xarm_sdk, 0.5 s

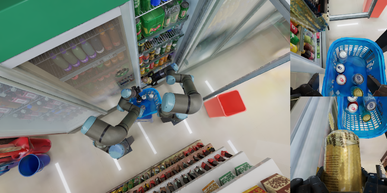R 412 -214 1044, 18 76 -62, -98 20 -4, 66. L 360 -96 987, 1 -39 -92, -99 10 -5, 88. Camera 49 18 2397, 18 -10 -98, -50 -87 0
right.set_servo_cartesian([412.4, -214.0, 1044.1, -176.7, 51.3, -98.8])
right.set_gripper_position(641)
left.set_servo_cartesian([359.8, -96.1, 986.6, -176.6, -22.6, -97.3])
left.set_gripper_position(850)

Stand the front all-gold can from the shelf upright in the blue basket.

right.set_servo_cartesian([357.2, -181.4, 985.5, -178.1, 47.1, -90.1])
right.set_gripper_position(252)
left.set_servo_cartesian([359.8, -96.2, 986.6, -176.5, -22.6, -97.2])
left.set_gripper_position(849)
